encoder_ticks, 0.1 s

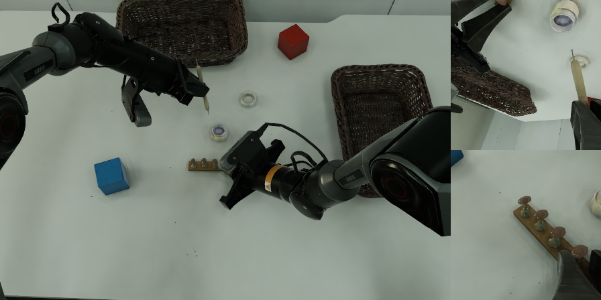R joints 42 129 -48 -9 -37 0, 326 18 26, 49 60 -63, 77 -64 -1, 19. L joints -11 124 -86 -55 52 -102, 433 77 138, 11 -69 -72, 83 46 -31, 8. Camera 0 6 751, 45 3 -90, 2 -100 -3
2530,3514,1502,1950,1625,2043,19,1928,3463,1071,1419,2642,889,8

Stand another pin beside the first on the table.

2528,3517,1497,1932,1630,2048,20,1928,3463,1071,1419,2642,889,0
